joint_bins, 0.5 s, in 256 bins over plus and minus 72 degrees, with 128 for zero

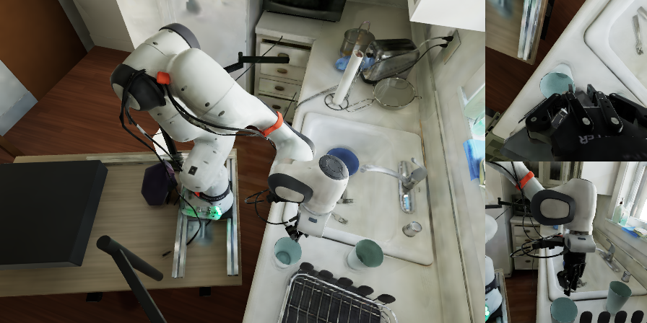R joints -25 -29 -10 -160 -18 133 47, 283 -227 160, -5 -14 -99, 92 37 -10, 35. Camera 87 -469 981, 2 54 -84, 100 -4 0

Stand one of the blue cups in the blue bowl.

129 128 127 128 127 128 129 102
